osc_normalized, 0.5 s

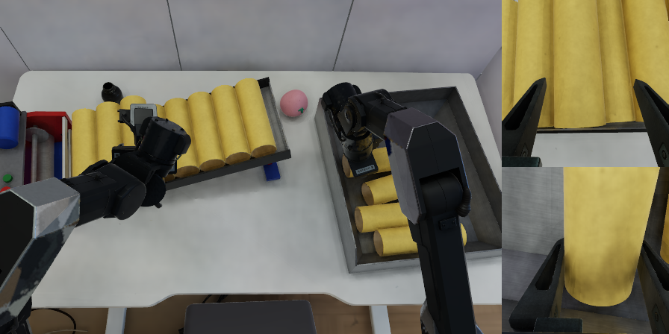R 432 -258 39, 12 -26 -96, -97 -22 -6, 54. L 402 187 171, 74 23 -63, 13 -97 -20, 76. Camera -7 3 863, 47 -2 -88, -2 -100 1

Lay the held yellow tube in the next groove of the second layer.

[-0.012, 0.013, 0.185, -0.162, -0.026, 0.278, 0.15, -0.035, -0.145, 0.136, 0.057, -0.024, -0.317, -0.62]
